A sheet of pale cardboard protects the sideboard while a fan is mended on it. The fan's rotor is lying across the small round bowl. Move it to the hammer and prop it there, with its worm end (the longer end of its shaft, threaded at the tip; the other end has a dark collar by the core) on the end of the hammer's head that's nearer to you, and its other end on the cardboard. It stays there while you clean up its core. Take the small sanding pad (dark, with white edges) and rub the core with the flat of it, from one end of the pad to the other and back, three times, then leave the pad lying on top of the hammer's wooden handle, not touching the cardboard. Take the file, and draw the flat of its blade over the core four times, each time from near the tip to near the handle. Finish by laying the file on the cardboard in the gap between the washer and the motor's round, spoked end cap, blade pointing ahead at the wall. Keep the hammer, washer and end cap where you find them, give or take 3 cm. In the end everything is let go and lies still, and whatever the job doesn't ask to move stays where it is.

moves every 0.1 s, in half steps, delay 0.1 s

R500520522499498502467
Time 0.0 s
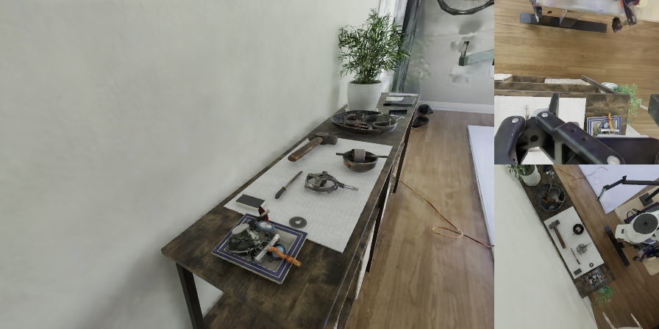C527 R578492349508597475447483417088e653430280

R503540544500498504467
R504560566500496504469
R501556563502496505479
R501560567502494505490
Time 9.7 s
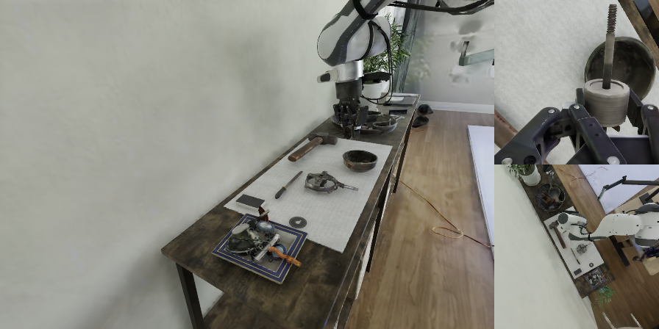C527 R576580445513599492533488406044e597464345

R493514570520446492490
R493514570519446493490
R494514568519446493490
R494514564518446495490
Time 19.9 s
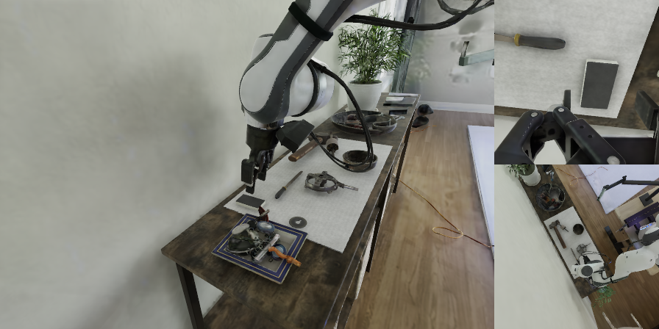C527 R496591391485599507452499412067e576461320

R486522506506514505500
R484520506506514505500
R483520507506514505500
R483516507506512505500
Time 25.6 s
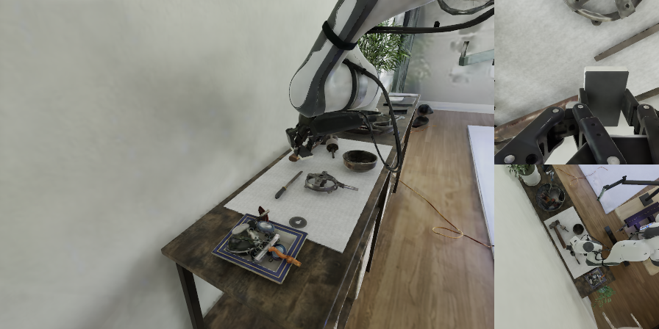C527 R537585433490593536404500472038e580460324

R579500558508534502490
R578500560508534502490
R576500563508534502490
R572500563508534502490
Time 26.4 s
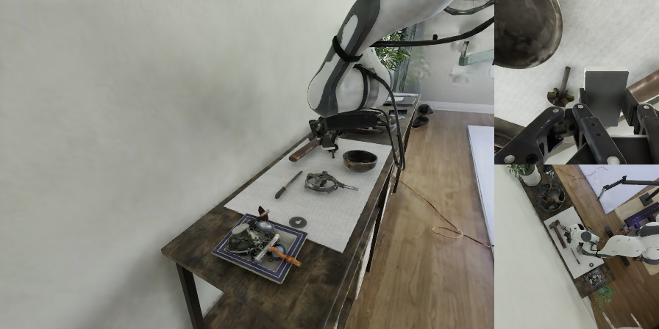C527 R560586450501590544400500501038e579465330

R537508542506522501490
R526514533506522501490
R519518525506520501490
R516518523506518501490
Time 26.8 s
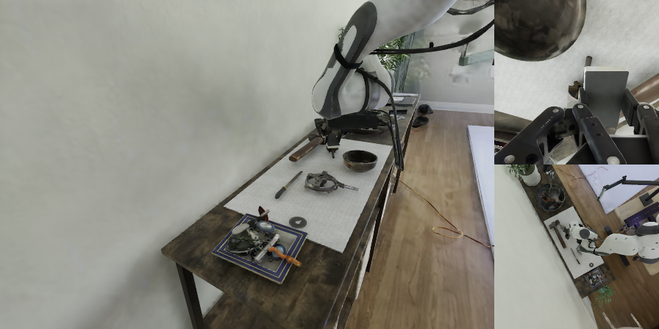C527 R566588455505589545400500510038e579468332

R513514519504516500490
R513510519504516500490
R511508519504516500490
R510506516504514500490
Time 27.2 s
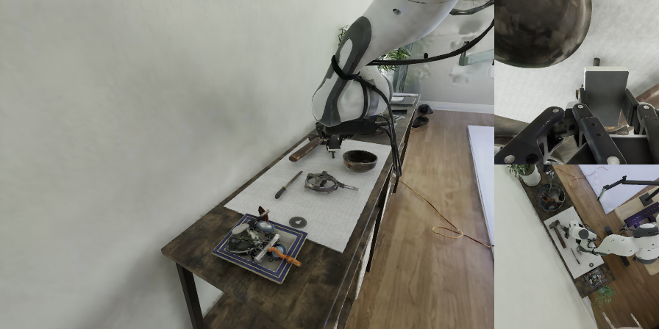C527 R568591457507588546401500515038e577472334

R509506513504514500490
R505500509504510500490
R501496507503508499490
R500492504503506499490
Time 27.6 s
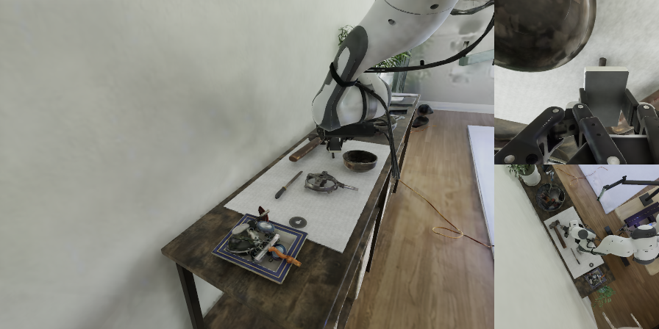C527 R569593458509588547402500519038e576475334

R500490504503506499490
R501490503502506501490
R501490503502506501490
R499492502
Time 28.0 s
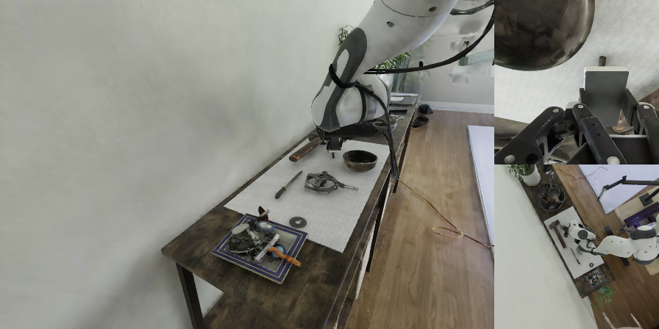C527 R569593458509588547402500520038e575475334

R500496500
hold
hold
R502502496
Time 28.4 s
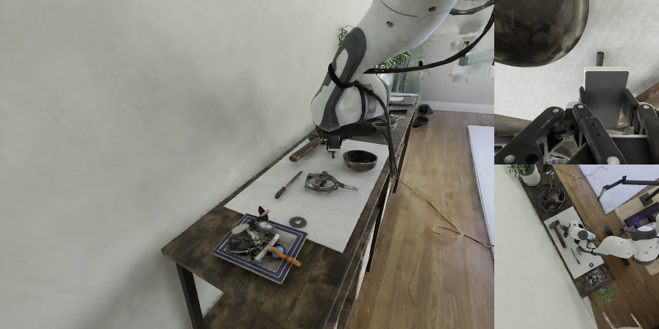C527 R569592459510587548402499521038e575475333

hold
hold
hold
hold
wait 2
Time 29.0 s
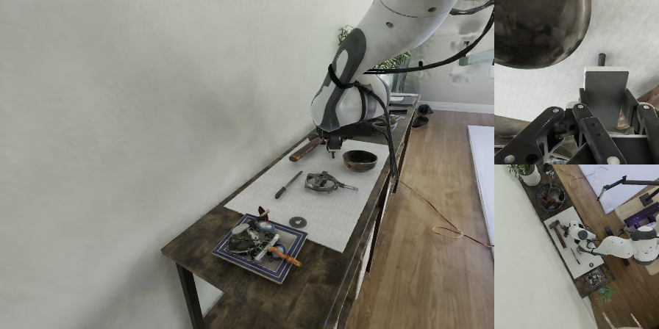C527 R569592458510587548402500521038e575475333

R498506499
R496514498
R496514498
R496512498
R496510500
R496508500
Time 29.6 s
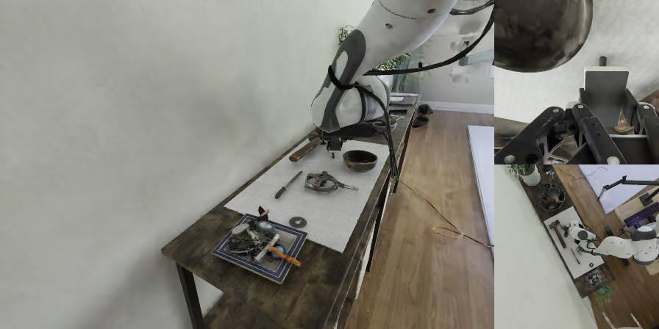C527 R569593458511588547402500521038e575476333

R497510505
R497514510
R502512528
R508506544
R514498569
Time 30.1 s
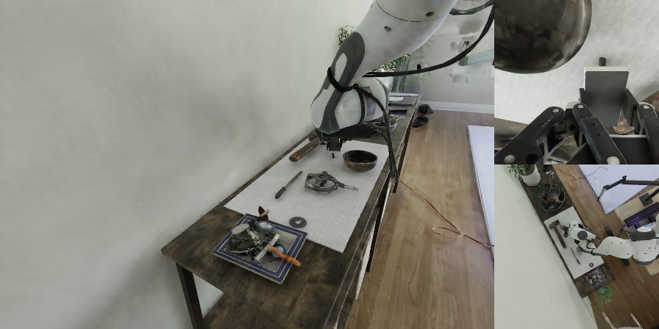C527 R569594459511587547402501521038e575477335

R519490585
R519484598
R522482606
R518490587
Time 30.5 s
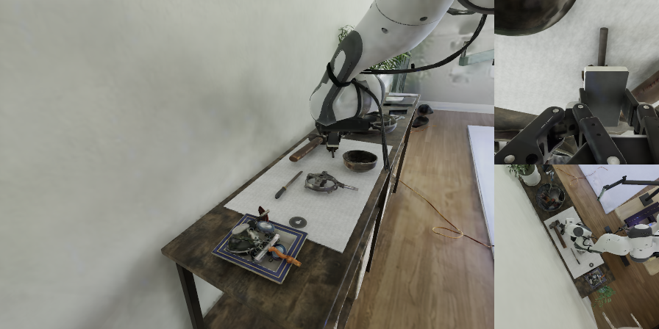C527 R572591470510588547403499523038e578480339

R513492546
R509494509
R504502464499494497490
R502506432499494497490
